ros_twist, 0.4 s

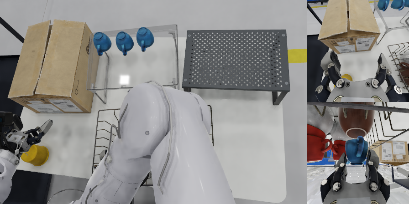R 279 48 132, 66 6 -75, -10 100 -1, 54. L 381 318 183, 90 -9 -42, -10 -99 0, 106. Camera 155 -209 887, 36 19 -91, 6 -98 -18

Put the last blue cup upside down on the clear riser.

right_twist: {linear: {x: 0.003, y: -0.001, z: 0.002}, angular: {x: 0.00, y: 0.00, z: 0.00}}
right_gripper: {position: 0.030}
left_twist: {linear: {x: 0.000, y: 0.000, z: 0.000}, angular: {x: 0.00, y: 0.00, z: 0.00}}
left_gripper: {position: 0.106}
